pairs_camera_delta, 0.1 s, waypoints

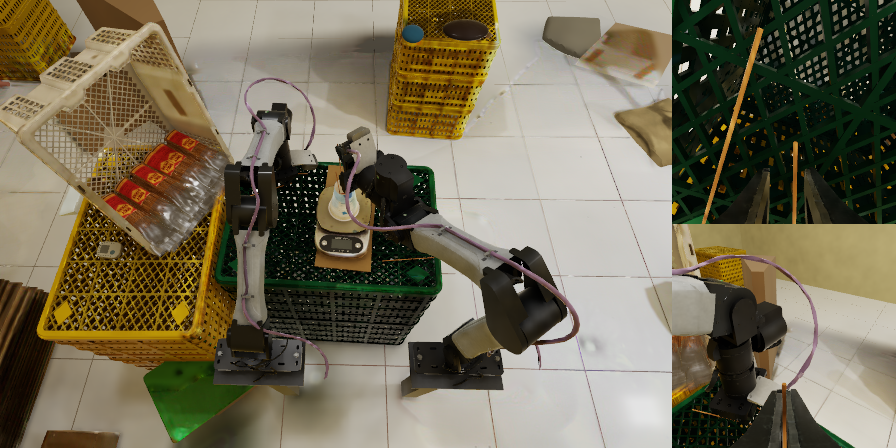R 11 -162 846, -56 -67 49, 83 -51 25, 2. L -149 -130 1126, 1 45 89, 34 84 -42, 18. Camera 958, -1 -46 -89

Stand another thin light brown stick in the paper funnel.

R: position x=+5 y=+28 z=+44 rotation rx=-0.8 ry=+0.2 rz=+2.0 grip=-1 | L: position x=+2 y=+7 z=+4 rotation rx=-0.7 ry=-0.4 rz=+0.2 grip=+1
